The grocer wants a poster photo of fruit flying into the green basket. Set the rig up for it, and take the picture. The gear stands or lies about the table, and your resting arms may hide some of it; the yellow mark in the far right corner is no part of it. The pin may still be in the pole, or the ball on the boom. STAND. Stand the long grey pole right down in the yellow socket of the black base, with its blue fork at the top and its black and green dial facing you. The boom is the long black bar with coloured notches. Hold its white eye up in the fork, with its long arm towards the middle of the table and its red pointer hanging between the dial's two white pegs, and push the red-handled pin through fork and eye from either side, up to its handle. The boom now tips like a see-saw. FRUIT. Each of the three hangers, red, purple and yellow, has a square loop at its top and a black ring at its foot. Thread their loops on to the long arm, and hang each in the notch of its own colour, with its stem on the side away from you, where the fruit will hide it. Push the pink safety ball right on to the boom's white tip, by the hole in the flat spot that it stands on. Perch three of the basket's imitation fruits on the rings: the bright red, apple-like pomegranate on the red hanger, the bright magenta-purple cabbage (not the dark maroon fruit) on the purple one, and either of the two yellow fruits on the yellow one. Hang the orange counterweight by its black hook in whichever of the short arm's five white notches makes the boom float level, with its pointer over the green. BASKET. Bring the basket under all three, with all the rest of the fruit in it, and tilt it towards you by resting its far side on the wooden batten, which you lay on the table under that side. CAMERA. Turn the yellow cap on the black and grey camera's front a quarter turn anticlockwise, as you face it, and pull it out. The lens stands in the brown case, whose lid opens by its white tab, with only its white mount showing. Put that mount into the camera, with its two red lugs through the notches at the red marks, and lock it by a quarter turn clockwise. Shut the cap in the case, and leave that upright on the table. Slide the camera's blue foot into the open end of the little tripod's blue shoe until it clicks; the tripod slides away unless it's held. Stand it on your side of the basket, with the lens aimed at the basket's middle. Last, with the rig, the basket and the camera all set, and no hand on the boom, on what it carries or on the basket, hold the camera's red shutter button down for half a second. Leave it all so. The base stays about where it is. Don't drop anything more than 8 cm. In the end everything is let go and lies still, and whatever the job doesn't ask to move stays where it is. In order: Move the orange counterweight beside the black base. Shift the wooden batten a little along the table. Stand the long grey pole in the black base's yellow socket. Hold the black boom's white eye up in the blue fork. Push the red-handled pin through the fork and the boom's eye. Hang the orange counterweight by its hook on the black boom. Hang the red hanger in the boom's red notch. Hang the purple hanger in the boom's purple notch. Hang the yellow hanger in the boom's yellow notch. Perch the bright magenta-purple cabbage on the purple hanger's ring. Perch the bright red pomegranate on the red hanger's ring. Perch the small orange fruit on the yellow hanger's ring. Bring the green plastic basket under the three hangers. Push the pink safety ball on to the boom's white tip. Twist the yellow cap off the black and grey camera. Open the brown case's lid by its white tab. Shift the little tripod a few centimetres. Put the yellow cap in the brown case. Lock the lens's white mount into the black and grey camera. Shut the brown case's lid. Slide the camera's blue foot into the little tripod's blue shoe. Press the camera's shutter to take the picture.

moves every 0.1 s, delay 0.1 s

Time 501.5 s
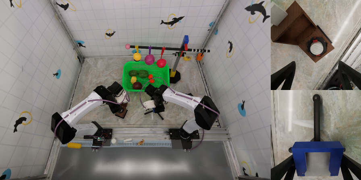C560 R531715337498600503482496598058 L463701334516599506545499411065

R500499500500500500488
R500499500500500500488
R500499500500500500494
R500499500500500500494
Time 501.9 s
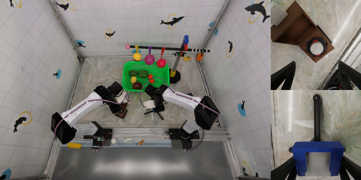C560 R531715337498600503482496598056 L463701334516599506545499411065

R500499500500500500494
R500499500500500500504
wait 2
R500493500
R500487500
R500481502500504500500
R497478505500508501500
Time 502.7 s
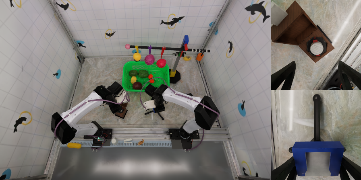C560 R532714336499600502482498598056 L463701334516599506545499411065

R496479507499514501500
R496482508498520500500
R497487508497525500500
R497490507497528500500
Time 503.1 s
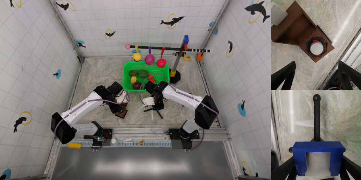C560 R530708339499600502495498600056 L463701334516599506545499411065

R497493506498529500500
R496494505499530500500
R495495505499531501500
R495495505499532501500
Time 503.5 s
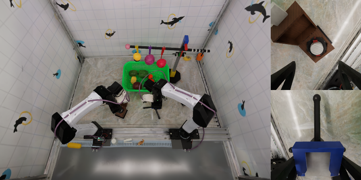C560 R530707340500600500518500598056 L463701334516599506545499411065

R494495505500532502500
R493495504500532502500
R493496503500532502500
R492495503501531502500
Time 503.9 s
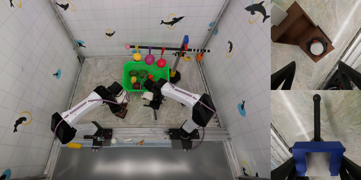C560 R529707340500600498545502589056 L463701334516599506545499411065

R491495503501531502500
R491495503502531502500
R491494502502532502500
R490494502503531502500
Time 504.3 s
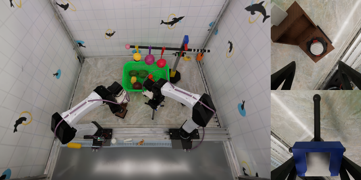C560 R529707340500600497569502572056 L463701334516599506545499411065

R490495501504531502500
R490495502504530502500
R493499503505530502500
R495502504505530501500
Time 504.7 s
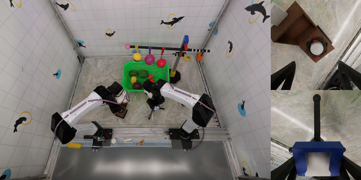C560 R529707339501600497587501550056 L463701334516599506545499411065

R497508505506528500500
R498512506506524499500
R498510507506517500500
R497509509507512500500
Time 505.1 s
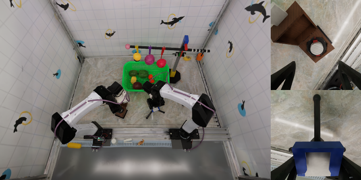C560 R529709338502600495596499527056 L463701334516599506545499411065

R497510510507508500500
R498511509507506500500
R498510509507504499500
R497509509507503499500
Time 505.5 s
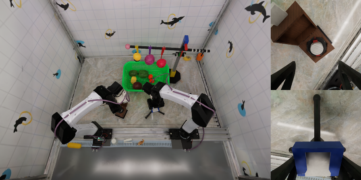C560 R529712338502600496598498519056 L463701334516599506545499411065

R497509509507502500500
R497510509506501500500
R498509509506501499500
R497506509506500500500
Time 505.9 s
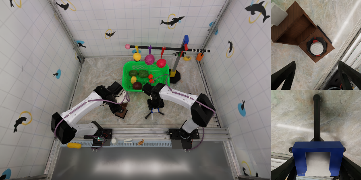C560 R529714338502600496598498517056 L463701334516599506545499411065

R498505509506500499500
R498504508505500499500
R499504508505500499500
R499504508505500499500
